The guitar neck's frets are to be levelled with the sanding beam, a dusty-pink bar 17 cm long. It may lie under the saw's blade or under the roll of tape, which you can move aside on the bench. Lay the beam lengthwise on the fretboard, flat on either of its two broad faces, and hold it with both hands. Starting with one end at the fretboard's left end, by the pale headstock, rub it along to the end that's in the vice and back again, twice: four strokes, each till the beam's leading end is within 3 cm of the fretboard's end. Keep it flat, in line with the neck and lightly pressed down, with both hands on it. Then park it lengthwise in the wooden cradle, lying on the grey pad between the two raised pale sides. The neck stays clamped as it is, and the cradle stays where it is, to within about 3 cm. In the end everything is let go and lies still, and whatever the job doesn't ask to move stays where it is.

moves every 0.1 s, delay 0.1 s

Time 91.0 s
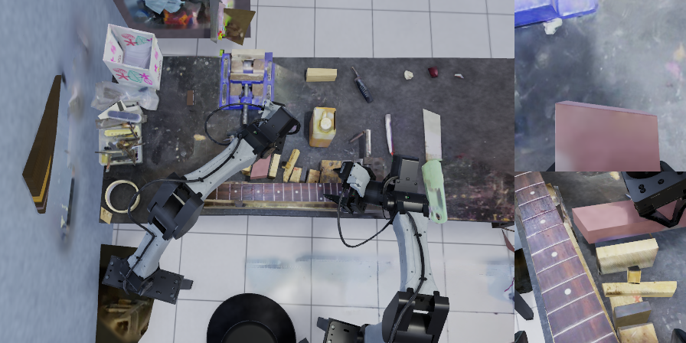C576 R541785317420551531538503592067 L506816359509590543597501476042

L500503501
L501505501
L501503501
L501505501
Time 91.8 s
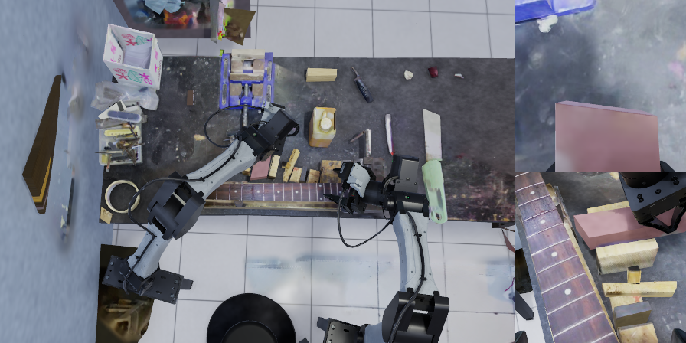C576 R541785317420551531538503592067 L506819359510589544597501476042

L500509500
L500510501
L500512501
L500513500
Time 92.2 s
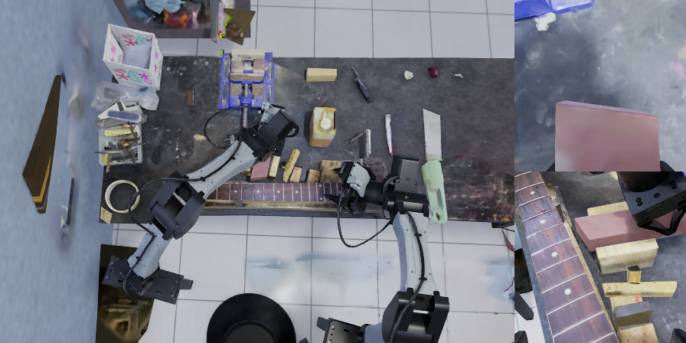C576 R541785317420551531538503592067 L506820359511589545597500476042

L499512500
L500500500500500500490
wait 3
L500500500500500500521
L500500500500500500521
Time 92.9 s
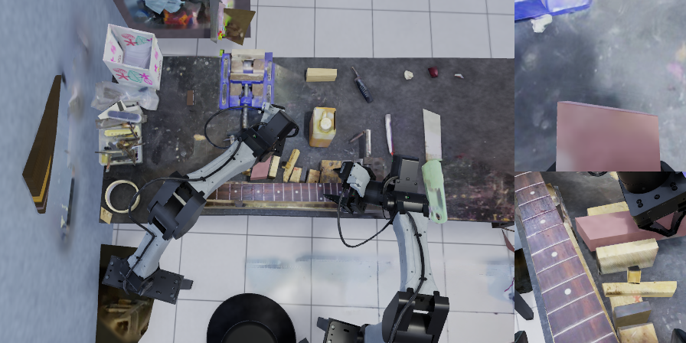C576 R541785317420551531538503592067 L506821359512589545597500476042

L500500500500500500519
hold
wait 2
L500489498
L499477496
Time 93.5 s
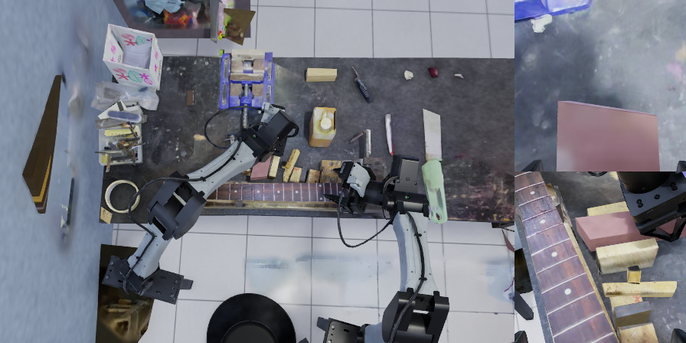C576 R541785317420551531538503592067 L506821359511589545597500476061

L500455495
L504433497503500497500
L507431501505500495500
L507440502506499494500
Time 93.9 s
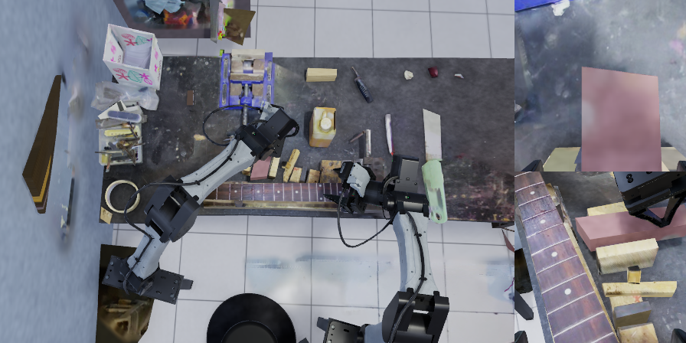C576 R541785317420551531538503592067 L504807355509590542597502475061

L505466502504499496500
L503485502
L503494502
L503494503
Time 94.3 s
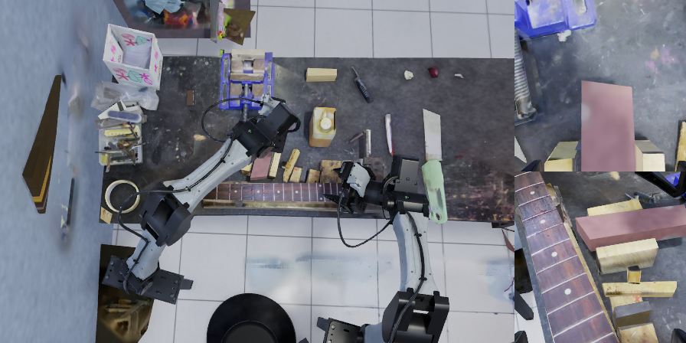C576 R541785317420551531538503592067 L505800355511589544597500475061

L503494503
L503494503
L502497502
L501500501
hold
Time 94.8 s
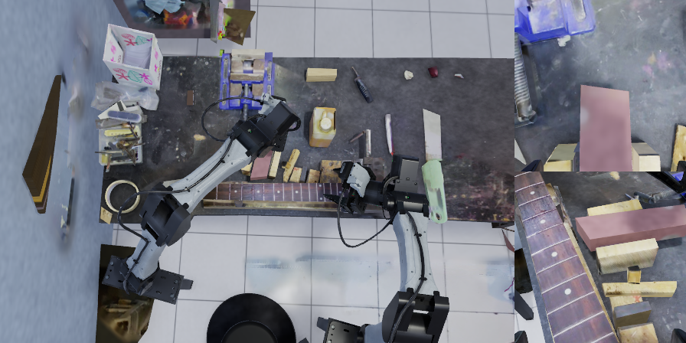C576 R541785317420551531538503592067 L505798356512588545597500475061

hold
hold
L500502500
L500502500
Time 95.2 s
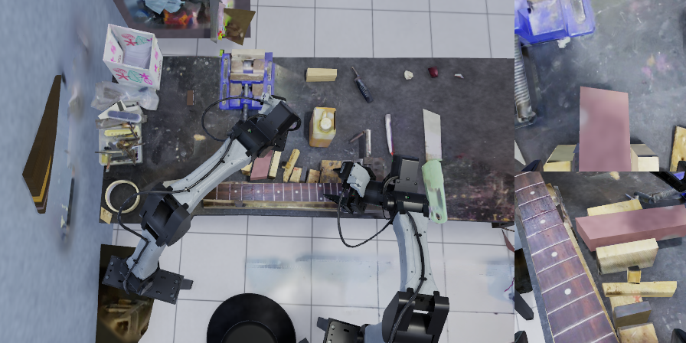C576 R541785317420551531538503592067 L506798356512588546597499475061

L500502500
L500502500
L500502500
L500502500
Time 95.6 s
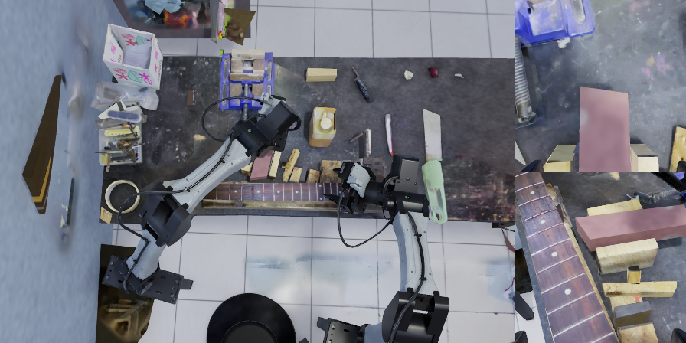C576 R541785317420551531538503592067 L506798356512588546597499475061

L500503500
L500502500
L500502500
L500502500
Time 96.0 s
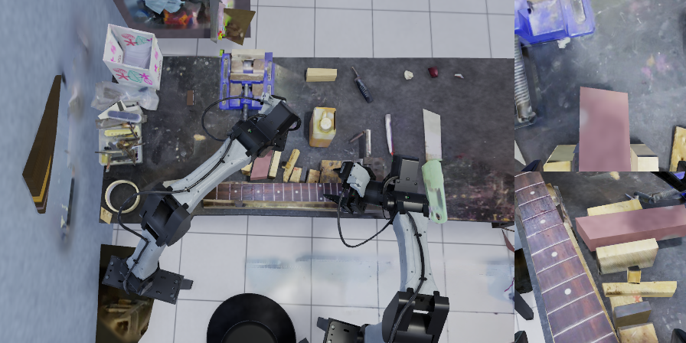C576 R541785317420551531538503592067 L506798356512588546597499475061

L500502500
L500502500
